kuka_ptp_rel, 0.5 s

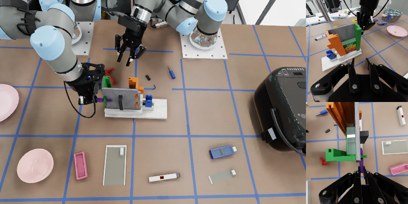R joints 94 -87 119 -124 -79 277, 448 -159 137, 1 18 -98, 100 -5 0, 12. L joints -138 -96 -143 14 104 -13, 283 -49 165, 63 -36 -69, -50 -87 0, 41. Camera 826 17 823, -47 7 -88, 2 100 7

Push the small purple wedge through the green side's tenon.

R: PTP_REL {A1 0.23, A2 0.12, A3 -0.13, A4 -0.04, A5 -0.02, A6 0.23}
R: GRIP(0.0)
L: GRIP(41.1)
